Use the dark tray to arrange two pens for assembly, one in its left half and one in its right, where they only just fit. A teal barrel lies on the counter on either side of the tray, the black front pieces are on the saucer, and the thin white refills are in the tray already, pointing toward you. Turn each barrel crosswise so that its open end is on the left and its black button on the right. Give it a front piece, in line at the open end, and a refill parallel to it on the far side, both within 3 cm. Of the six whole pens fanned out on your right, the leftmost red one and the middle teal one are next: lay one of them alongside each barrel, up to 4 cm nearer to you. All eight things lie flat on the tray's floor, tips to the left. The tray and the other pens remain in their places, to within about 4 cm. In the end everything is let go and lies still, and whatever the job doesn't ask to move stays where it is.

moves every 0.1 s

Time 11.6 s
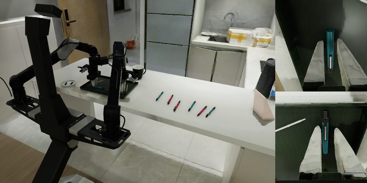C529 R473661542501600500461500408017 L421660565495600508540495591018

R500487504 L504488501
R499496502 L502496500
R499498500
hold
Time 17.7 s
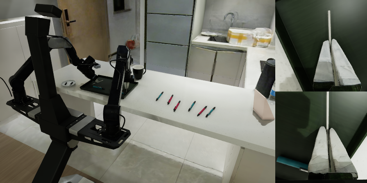C529 R479666562500596527600500499003 L422665588543580542571499429003

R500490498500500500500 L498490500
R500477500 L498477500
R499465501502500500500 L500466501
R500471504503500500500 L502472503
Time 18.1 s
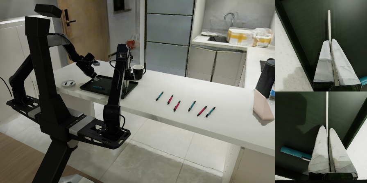C529 R479660561500596527600500499003 L421658587541582541571500429003

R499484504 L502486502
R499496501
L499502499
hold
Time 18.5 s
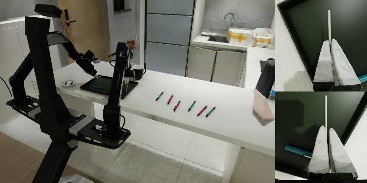C529 R479657562500596529600500499003 L421655588542581542571500429003

hold
hold
hold
R499504498500500500515
R499509495499500500515
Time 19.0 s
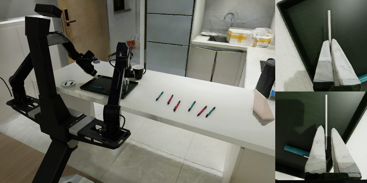C529 R479658561500596528600500499012 L421655587542581541571500429003

R499512492498500500509
R499509494
R499510497
R499512499
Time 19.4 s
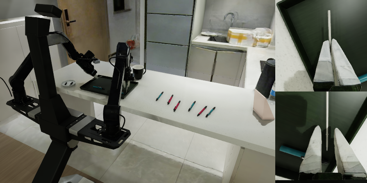C529 R479662559500596527600500499017 L421655587542581541571500429003

R499512499
R500511499
R500510499
R500511499
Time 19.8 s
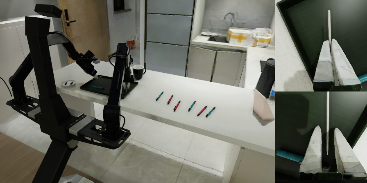C529 R479665559500596528600500499017 L421655587542581541571500429003

R500509499499500500495
R500505499499500500495
R500504499499500500493
R500504499499500500494
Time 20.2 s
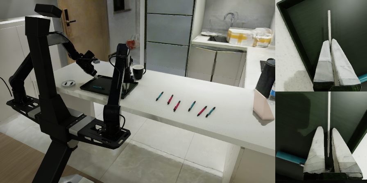C529 R479666560500596528600501499011 L421655587542581541571500429003

R500504499499500499495
R500504498499500499495
R500503498
R500503499
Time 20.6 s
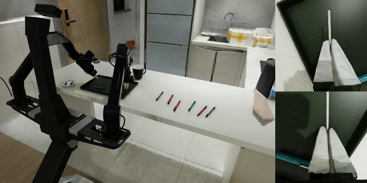C529 R479666560500596528600500499002 L421655587542581541571500429003

R500502499
R500502499
R500495499499500500506
R500489499
R500475499
R500463502
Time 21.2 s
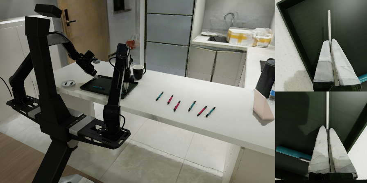C529 R479664557500597523600500499003 L421655587542581541571500429003

R500469506503500500500
R500478508505500500500
R499488505503500500500
R499492502
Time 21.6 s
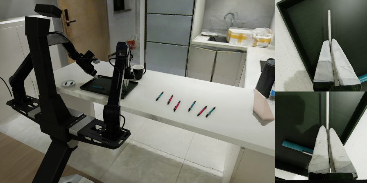C529 R479659558501597525600500499003 L421655587542581541571500429003

R499492503
R499492503
R499494503
R499495502
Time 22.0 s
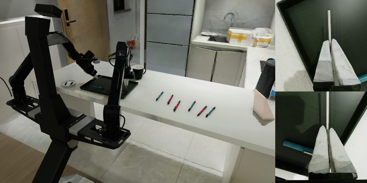C529 R479658559501597526600500499003 L421655587542581541571500429003

R500496501
R500497501
hold
hold
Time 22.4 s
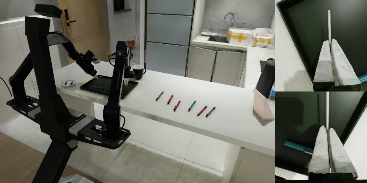C529 R479657559501596527600500499003 L421655587542581541571500429003

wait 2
R499500499500507501500 L501500498500504500500
R498499498500513502500 L502499496500508500500
R496498497500516503500 L502498495500510500500
R495497497501518503500 L502498494501511500500
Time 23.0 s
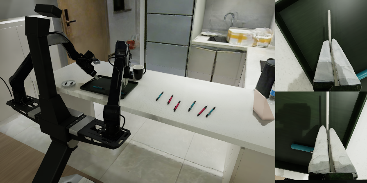C529 R478657558502596526598503479003 L422656585546581536562500422003

R496497497502519503500 L502498494501512500500
R495497496501519502500 L502497493500512499500
R495498496501519502500 L502497494500512499500
R494498497502519502500 L502497494500512500500
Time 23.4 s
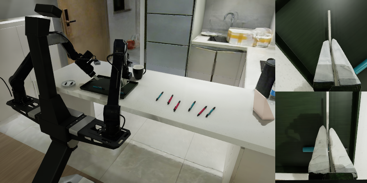C529 R476656557507596527587507452003 L423656582552581527547500412003

R495499496502519503500 L503498494500512500500
R495500496502519503500 L503498494500512499500
R495500496502519502500 L503498495501512499500
R495501496502519501500 L502500495501511500500
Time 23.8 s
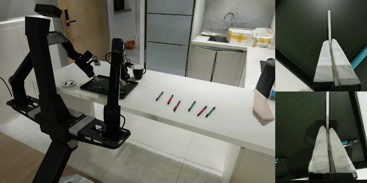C529 R474656556511596527569512429003 L424656579556581518531500405003

R494501496502519501500 L503500494500512500500
R494501497503519502500 L503501494500512500500
R495501497503519502500 L502502495500512500500
R496501497503519501500 L502502494500512500500
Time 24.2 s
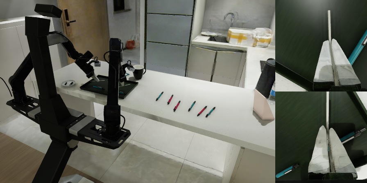C529 R473657554516595526546516413003 L425656576558581508514500401003

R496502497503519501500 L503503494500512500500
R495502497503519501500 L503503494500512500500
R495503496503519500500 L503503495500512500500
R495504497503519500500 L502503495500512500500
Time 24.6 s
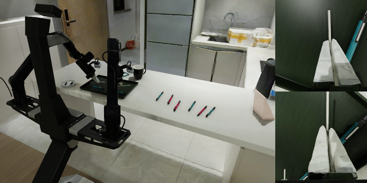C529 R471657554523594526518522404003 L427658573559581498496500400003

R495505496502519500500 L503503495500512500500
R496508495501519500500 L503503495500511500500
R496507497502519500500 L503503495500512500500
R496506498503519499500 L502504495500512500500
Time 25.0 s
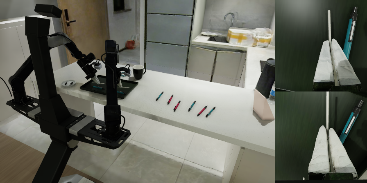C529 R470659552529593522490526404003 L428659571557581488479500402003

R496505498503519499500 L502504496500512500500
R496506498502519499500 L502504496500512500500
R497505499502516499500 L502503497500510500500
R498505500502513499500 L502502498500508500500
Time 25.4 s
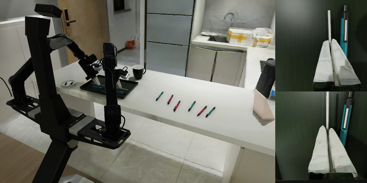C529 R469660551535592517466530411003 L428660568554581479463500407003

R499509500501507499500 L501507500500505500500
R499515500 L501513501
R500515499 L500514501
R500513498 L500511501
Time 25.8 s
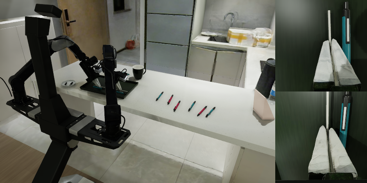C529 R468664551537592516463531412003 L428664569554581477461500408003

R500507499499500500514 L500505500500500499507
R500504500499500500508 L500502501500500499507
R501502500 L499501500
L499500500
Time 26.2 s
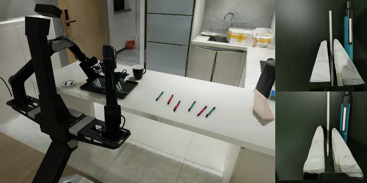C529 R468665551537592516463530412011 L429665569555581477461501408009

R501496499 L499495500
R501490500 L499490500
R500479500 L499478500
R500471502 L500468502
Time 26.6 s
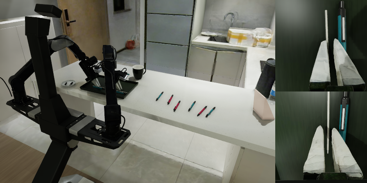C529 R469661550537592514463528412011 L427662568553581475461498408009

R500478502 L503473503
R499488503 L503486503
R499497501 L501497501
hold
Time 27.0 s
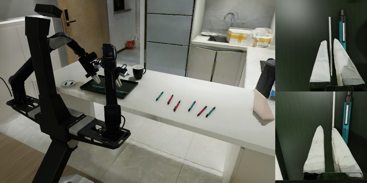C529 R469656551537592516463530412011 L429656569555581477461501408009

hold
hold
hold
R508498497499494500500 L492498501501504501500
R516495495498489501500 L483496502501508503500
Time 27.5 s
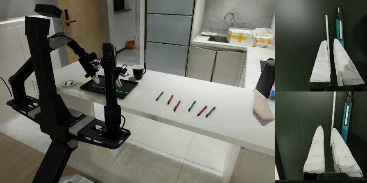C529 R468657551536592516466529410011 L427656568553581476458501409009

R529491490497486501500 L473494506501509504500
R538488489498485501500 L469493509502510503500
R541490487498484501516 L465494508502511503514
R539493486497484501516 L465494508502511503514
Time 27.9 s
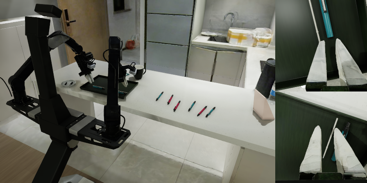C529 R481654548530593521492524403021 L414655570543584468442499419018

R539495486497485500509 L466494508502511503508
R539496487497484500500 L466496509503511503500
R539497487497484500500 L466497509503511503500
R540497487497485500500 L465497508503511503500
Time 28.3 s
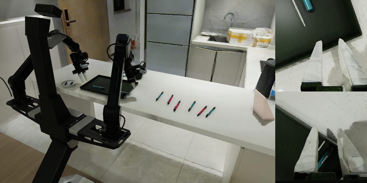C529 R495653543524594522517519403026 L401655572534587465428500430022

R539498488497485499500 L465497508503511503500
R539498488498484499500 L465497507503511503500
R539498488498484499500 L465497508504511503500
R540498487498485499500 L465498507504510502500
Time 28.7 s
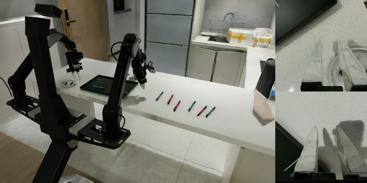C529 R509653539519595523541514410026 L387655575525590464417500444022

R539498488498485499500 L465498507503511502500
R539498488498485498500 L464500506503511503500
R539498488498484498500 L469501506504511502500
R539499489498484498500 L473501505504511502500
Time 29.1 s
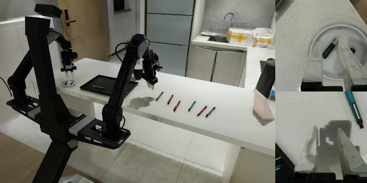C529 R523653535515596525563510423026 L375655577516592465409500459022

R539501488497484498500 L478500504504511502500
R539503488497484498500 L482500504504511501500
R539504488498485498500 L486500503504512501500
R538504489498486497500 L488501503504511501500
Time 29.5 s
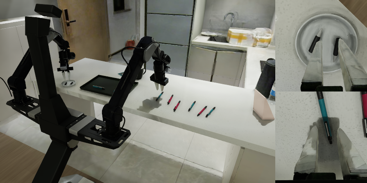C529 R536654531512596525580505440026 L368656578508594467403500475022

R525503492499491498500 L493500502503507500500
R520504494500493499500 L495499502503505500500
R519504494499491499500 L495499502503506500500
R520504494499492499500 L496499502503506500500
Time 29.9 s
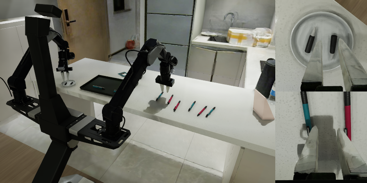C529 R543655529511596525587503450026 L366656578505595469401500483022

R519504494499494499500 L496499502503505500500
R511502496500496499500 L498499502502503500500
R508502497500497499500 L498499502502502500500
R508502497500497499500 L498499502502503500500
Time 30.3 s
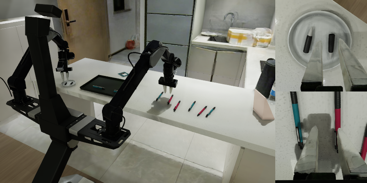C529 R548656527511596525590501457026 L365657578503595470401500489022

R509503497500497499500 L498499502502503500500
R510503497500497499500 L498498501502503500500
R509502497500496500500 L499498501502503500500
R509502497500496500500 L499499501
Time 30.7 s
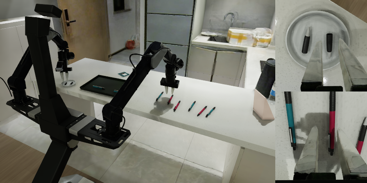C529 R551657527510596525593500462026 L364657578502596472400500492022

R508502497 L499499502
R505501498 L499499502
R502500499 L500499501
L500498501
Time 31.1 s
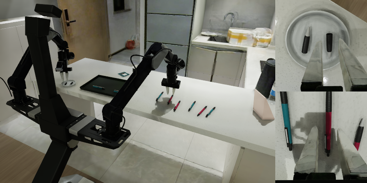C529 R552658526510596525593500463026 L364657578502596472400500493022

L500498501
L500498501
hold
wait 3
R500509499 L500509502500501500500
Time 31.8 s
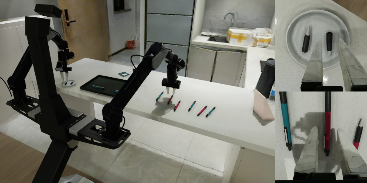C529 R552658526510596525593500463026 L364656579502596472400500493022

R501517499 L500517502
R500523498 L499523501
R499525498 L498525499
R499518499 L499518499
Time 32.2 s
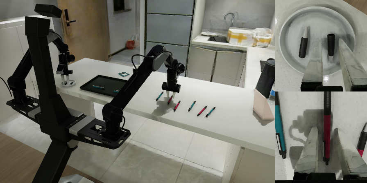C529 R552665526510596525593500463026 L364663580502596473400501494022

R499512499 L499512498
R500505500500500499482 L499506499500500500485
R500502500500500499482 L500504499500500500485
R500500500500500500490 L500502499499500500491
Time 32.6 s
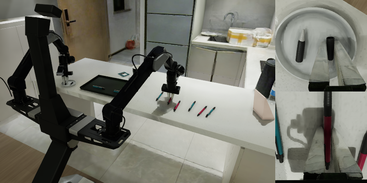C529 R552667526510596526593500463010 L364665579502596474400500494010

L500502499
R500495500 L500497499
R500491500 L500493499
R500477501 L500480499500500500504
